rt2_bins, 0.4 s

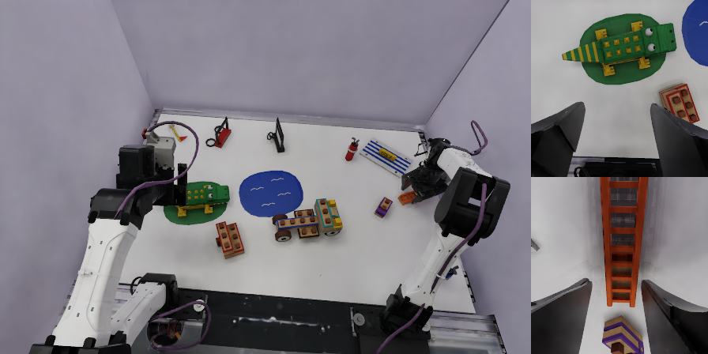R 418 -447 31, 13 -24 -96, -92 -39 -2, 52. L 238 311 231, 70 1 -71, 1 -100 -1, 73. Camera -135 50 882, 56 2 -83, 7 -100 3

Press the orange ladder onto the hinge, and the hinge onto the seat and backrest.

0 128 128 127 128 128 128 111 128 128 128 128 128 128 48
